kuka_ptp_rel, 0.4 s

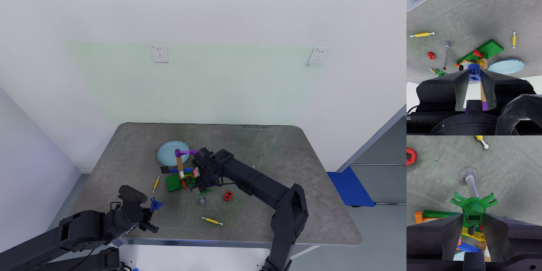R joints 41 106 90 -62 -2 10, 286 -35 155, 10 23 -97, -55 82 14, 22. L joints -65 43 52 -64 -25 -30, 153 161 219, 57 -29 -77, 44 90 -1, 14. Camera -75 -39 849, 70 1 -71, 2 -100 0

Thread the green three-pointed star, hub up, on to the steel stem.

R: PTP_REL {A1 -7.72, A2 -5.85, A3 -9.26, A4 9.31, A5 -16.96, A6 -3.30}
R: GRIP(0.0)
L: GRIP(0.0)
